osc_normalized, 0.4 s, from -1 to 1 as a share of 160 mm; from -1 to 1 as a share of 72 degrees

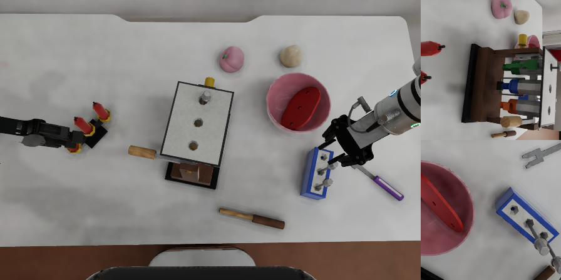R 293 -238 190, -15 31 -94, -88 -47 -1, 25. L 305 226 228, -2 -84 -54, -1 -54 84, 39. Camera 149 3 782, 27 -3 -96, -1 -100 3

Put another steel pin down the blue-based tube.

[-0.062, -0.110, -0.041, 0.000, 0.003, 0.031, 0.09, 0.000, 0.000, 0.000, 0.000, 0.000, 0.000, -0.31]
